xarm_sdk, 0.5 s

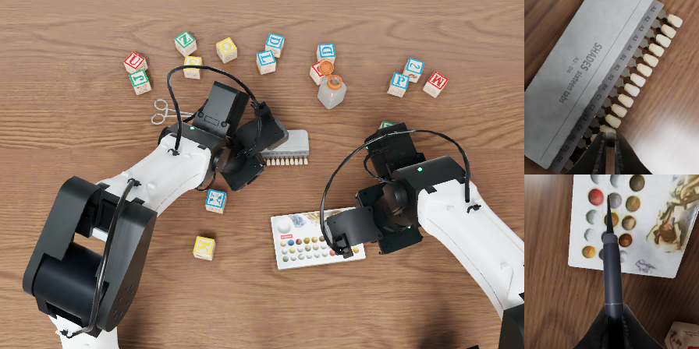R 245 -166 65, 3 7 -100, 94 33 6, 8. L 379 30 35, 26 -39 -88, -84 -55 -1, 7. Camera 21 36 910, 35 -2 -93, -1 -100 2
right.set_servo_cartesian([244.9, -166.5, 64.7, 176.7, -3.3, 109.6])
right.set_gripper_position(69)
left.set_servo_cartesian([379.4, 30.4, 35.4, -179.7, -28.3, -57.0])
left.set_gripper_position(62)

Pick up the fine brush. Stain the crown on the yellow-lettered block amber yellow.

right.set_gripper_position(0)
left.set_servo_cartesian([372.1, 33.8, 46.9, -179.9, -28.5, -56.8])
left.set_gripper_position(0)
